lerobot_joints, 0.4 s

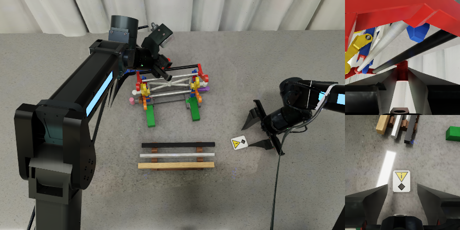R joints -9 131 73 -42 -28 68, 342 -215 48, -9 51 -86, 98 18 0, 51. L joints -14 144 114 -26 33 29, 556 13 161, 33 -64 -69, 83 55 -12, 15. Camera 148 36 761, 37 -4 -93, -9 -100 0
{"right_j1.pos": -8.9, "right_j2.pos": 131.0, "right_j3.pos": 73.1, "right_j4.pos": -42.4, "right_j5.pos": -28.4, "right_j6.pos": 68.5, "right_grip.pos": 60, "left_j1.pos": -14.1, "left_j2.pos": 143.5, "left_j3.pos": 114.2, "left_j4.pos": -25.7, "left_j5.pos": 33.3, "left_j6.pos": 28.6, "left_grip.pos": 18}

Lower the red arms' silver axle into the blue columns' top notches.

{"right_j1.pos": -8.9, "right_j2.pos": 131.0, "right_j3.pos": 73.1, "right_j4.pos": -42.4, "right_j5.pos": -28.4, "right_j6.pos": 68.5, "right_grip.pos": 61, "left_j1.pos": -14.0, "left_j2.pos": 144.9, "left_j3.pos": 113.6, "left_j4.pos": -24.7, "left_j5.pos": 32.8, "left_j6.pos": 28.7, "left_grip.pos": 0}
